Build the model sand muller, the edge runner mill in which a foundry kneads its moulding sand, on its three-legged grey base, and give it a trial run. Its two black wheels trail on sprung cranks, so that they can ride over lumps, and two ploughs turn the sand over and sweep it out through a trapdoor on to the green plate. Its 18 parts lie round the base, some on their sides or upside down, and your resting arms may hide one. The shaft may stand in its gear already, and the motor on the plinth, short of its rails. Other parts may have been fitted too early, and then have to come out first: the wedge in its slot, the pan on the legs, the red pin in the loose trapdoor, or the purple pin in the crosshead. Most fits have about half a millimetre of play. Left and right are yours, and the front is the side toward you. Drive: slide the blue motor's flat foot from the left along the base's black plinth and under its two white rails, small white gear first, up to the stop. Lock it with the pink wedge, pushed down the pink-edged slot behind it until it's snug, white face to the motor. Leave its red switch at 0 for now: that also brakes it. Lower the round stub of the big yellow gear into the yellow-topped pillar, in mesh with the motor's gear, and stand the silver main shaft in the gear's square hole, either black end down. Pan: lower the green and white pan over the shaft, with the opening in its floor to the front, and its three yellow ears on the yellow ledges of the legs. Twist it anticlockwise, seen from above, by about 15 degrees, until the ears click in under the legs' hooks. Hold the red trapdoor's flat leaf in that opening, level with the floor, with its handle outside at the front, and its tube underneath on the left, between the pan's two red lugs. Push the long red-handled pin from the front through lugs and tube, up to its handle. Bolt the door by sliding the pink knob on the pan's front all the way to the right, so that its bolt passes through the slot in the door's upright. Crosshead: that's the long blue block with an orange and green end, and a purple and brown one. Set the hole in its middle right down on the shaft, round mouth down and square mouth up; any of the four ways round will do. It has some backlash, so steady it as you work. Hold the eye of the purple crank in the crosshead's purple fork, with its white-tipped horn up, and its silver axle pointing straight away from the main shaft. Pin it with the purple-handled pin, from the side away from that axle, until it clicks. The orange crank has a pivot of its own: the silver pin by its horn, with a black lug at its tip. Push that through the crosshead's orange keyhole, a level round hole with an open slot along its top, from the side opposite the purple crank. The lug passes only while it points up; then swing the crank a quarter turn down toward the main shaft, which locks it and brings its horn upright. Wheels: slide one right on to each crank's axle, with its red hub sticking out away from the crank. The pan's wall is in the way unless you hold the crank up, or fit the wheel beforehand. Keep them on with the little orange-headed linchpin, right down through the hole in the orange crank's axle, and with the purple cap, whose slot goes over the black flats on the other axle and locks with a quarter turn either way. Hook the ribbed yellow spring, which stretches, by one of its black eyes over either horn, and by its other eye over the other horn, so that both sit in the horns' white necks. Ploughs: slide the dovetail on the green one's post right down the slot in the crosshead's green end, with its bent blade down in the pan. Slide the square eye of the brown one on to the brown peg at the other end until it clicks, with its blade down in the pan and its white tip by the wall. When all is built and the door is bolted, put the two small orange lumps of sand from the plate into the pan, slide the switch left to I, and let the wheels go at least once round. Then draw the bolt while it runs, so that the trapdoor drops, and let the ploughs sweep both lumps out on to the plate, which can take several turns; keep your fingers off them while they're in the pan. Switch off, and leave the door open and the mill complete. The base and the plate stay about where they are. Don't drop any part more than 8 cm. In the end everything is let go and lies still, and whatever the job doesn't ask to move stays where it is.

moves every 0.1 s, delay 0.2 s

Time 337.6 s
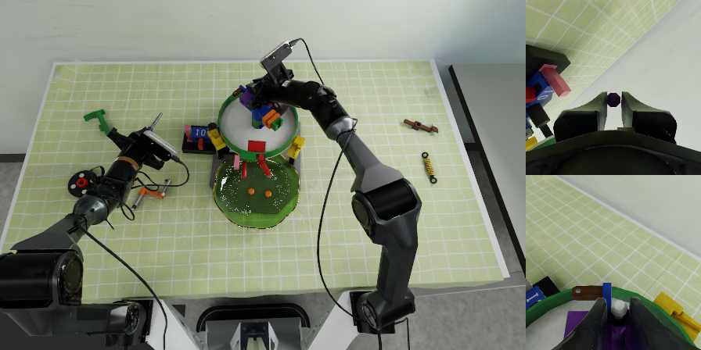C566 R498661385439555557569500573015 L432678360507544590428440535014

L532486502503507501490
L536485500503507501490
L543484499503509501490
L532486500503507501490
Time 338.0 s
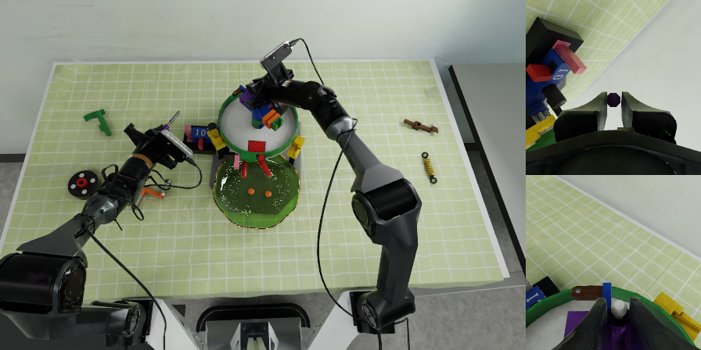C566 R498661385439555557569500573015 L443676360514543589433437541014

L532486499502507500490
L536485497502508500490
L542483495502509500490
L532486497503507500490
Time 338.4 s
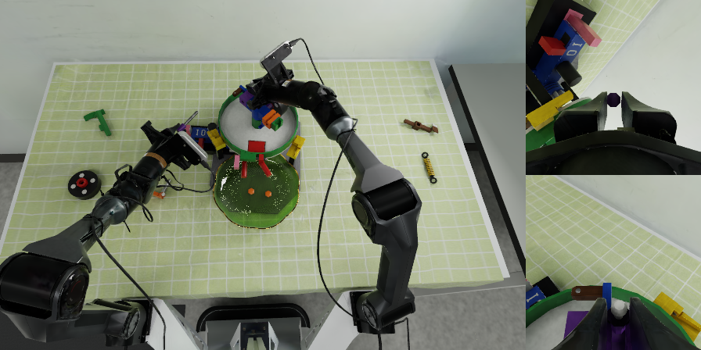C566 R498661385439555557569500573015 L454673359521542588438436546014

L532486498503507500490
L533487498503507500490
L535487498502507499490
L531489499502506499490
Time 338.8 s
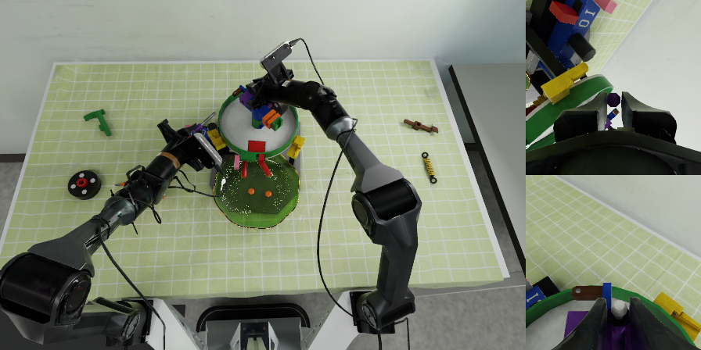C566 R498661385439555557569500573015 L465670358529541587444434550014

L523493500501504499490
L517497506
L513500510
L512501512
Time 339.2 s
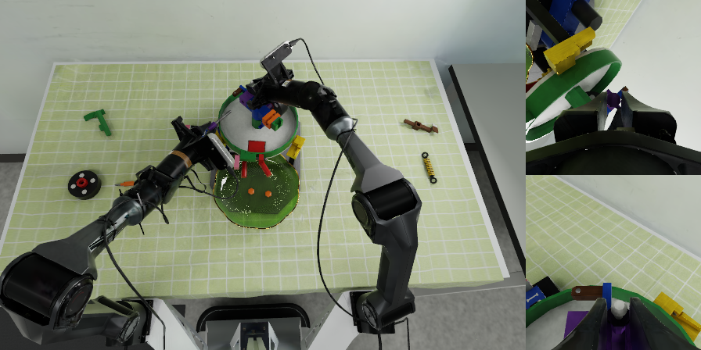C566 R498661385439555557569500573015 L474666357535538586447433552014

L511502511
L510502510
L510501509501500499490
L510501509
